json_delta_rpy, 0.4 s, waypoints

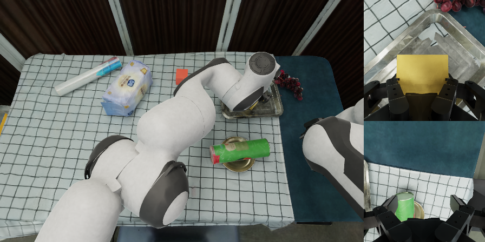R 371 -386 207, 0 1 -100, -99 -15 0, 85. L 657 -300 46, 26 -22 -94, -65 -76 0, 57. Camera 193 -16 836, 40 0 -92, 1 -100 0

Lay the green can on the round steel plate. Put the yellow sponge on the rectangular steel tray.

{"right": {"position": {"x": -0.1, "y": 0.0, "z": -0.3}, "rotation": {"roll": 0.0, "pitch": 0.1, "yaw": 0.0}}, "left": {"position": {"x": -0.1, "y": -0.1, "z": 0.0}, "rotation": {"roll": 0.0, "pitch": 0.1, "yaw": 0.0}, "grip": 1.00}}
